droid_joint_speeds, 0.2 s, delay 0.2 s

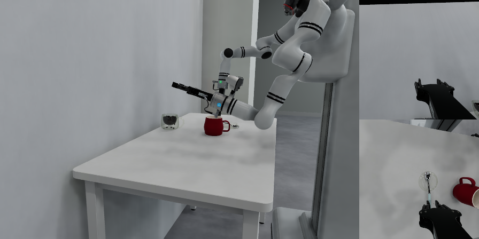R joints 46 96 -111 -56 59 76 -156, 402 -206 74, 8 17 -98, 2 98 17, 23. L joints -25 -120 152 10 -75 86 2, 481 271 249, 95 -7 30, -3 -99 -12, 62. Camera 191 1197 307, 29 -94 -19, -95 -30 0

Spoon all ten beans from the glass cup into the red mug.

[0.01, 0.09, -0.02, 0.18, -0.02, -0.13, -0.09, 0.61, 0.00, 0.00, 0.00, 0.00, 0.00, 0.00, 0.00, 0.00]
